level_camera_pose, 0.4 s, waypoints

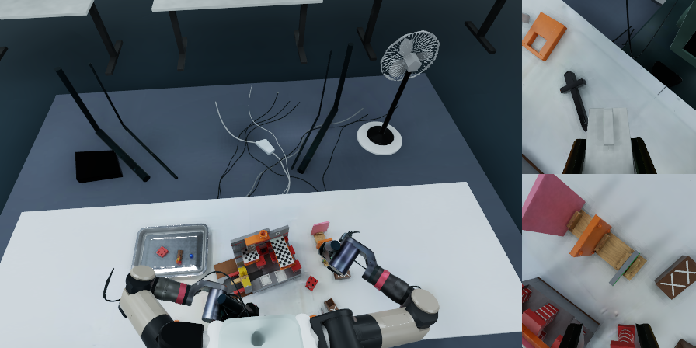R 269 1258 459, -3 94 34, 76 24 -60, 40. L -49 1324 209, 52 84 -15, -62 25 -74, 32. Camera 1426, -1 82 57, 100 2 0
R567815365497594534576524440040 L488831302552584485438525426032

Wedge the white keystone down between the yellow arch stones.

R567815365497594534576524440039 L488825303552584485437526426000
